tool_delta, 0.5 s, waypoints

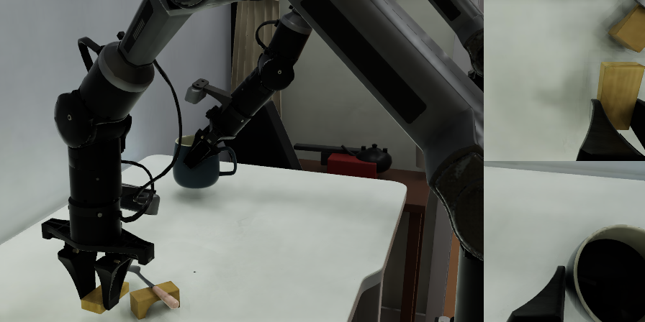R -84 351 1131, -65 75 14, 20 0 98, 88. L -170 381 661, -3 100 3, 91 4 -41, 28. Camera 439, 0 31 95, 100 0 0

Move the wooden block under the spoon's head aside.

R472384473540499454459 L517479542497499471472
